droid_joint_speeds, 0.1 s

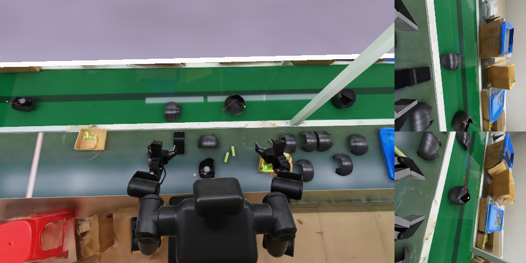R joints 26 -9 -21 -154 1 68 36, 352 -290 213, 78 23 -58, 27 -96 -2, 65. L joints 22 11 10 -160 23 79 5, 355 224 217, 80 -12 -59, -13 -99 2, 107. Camera 48 57 1369, 31 0 -95, -2 -100 0

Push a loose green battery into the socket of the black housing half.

[0.39, 0.04, 0.37, 0.02, -0.28, -0.33, -0.80, 0.64, 0.00, 0.00, 0.00, 0.00, 0.00, 0.00, 0.00, 0.00]
